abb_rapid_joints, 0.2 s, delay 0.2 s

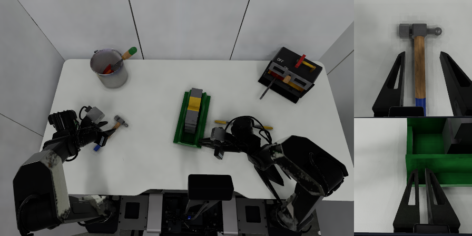R joints 35 110 -28 -46 38 -24, 246 -32 28, 17 87 -47, 98 -19 -1, 11. L joints 17 88 -36 6 -36 43, 290 321 56, 57 -42 -71, -59 -81 0, 43. Camera 8 42 824, 39 3 -92, 3 -100 -2
T_ROB_R: MoveAbsJ [35.1,110.2,-27.8,-45.9,37.7,-24.0], vmax, fine, tool0;
T_ROB_R: g_MoveTo 11.5;
T_ROB_L: MoveAbsJ [17.0,88.4,-36.4,5.9,-35.9,42.9], vmax, fine, tool0;
T_ROB_L: g_MoveTo 43.3;

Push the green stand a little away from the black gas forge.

T_ROB_R: MoveAbsJ [36.7,109.8,-30.9,-43.1,36.5,-23.0], vmax, fine, tool0;
T_ROB_R: g_MoveTo 11.3;
T_ROB_L: g_MoveTo 44.0;
